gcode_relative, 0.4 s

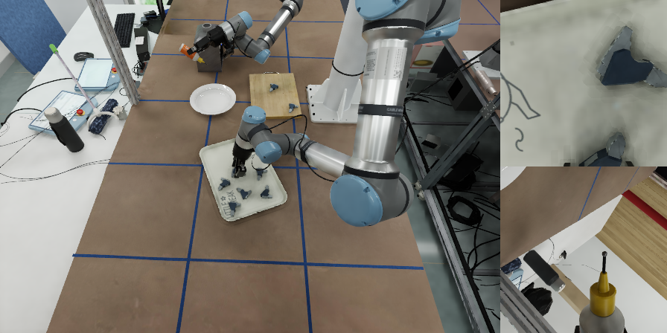R 675 -16 268, 77 61 -16, -33 61 72, 37. L 464 429 19, 24 5 -97, -18 98 0, 54. Camera 393 1134 1015, 1 -59 -81, -100 -2 0

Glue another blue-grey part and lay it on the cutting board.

T1 G91 G1 X0.0 Y0.0 Z0.0 A0.0 B0.0 C0.0 S0.4
T2 G91 G1 X-0.4 Y-0.3 Z0.9 A0.1 B-0.2 C0.0 S0.0
